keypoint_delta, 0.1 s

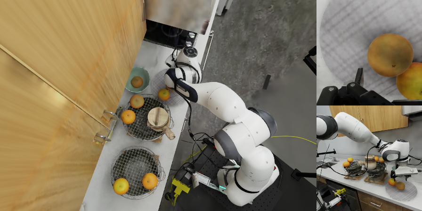R 86 1233 491, -16 99 -4, 15 -1 -99, 88. Camera 1510, 0 96 27, 100 0 0

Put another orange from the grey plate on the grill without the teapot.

R498513500501500500501500500
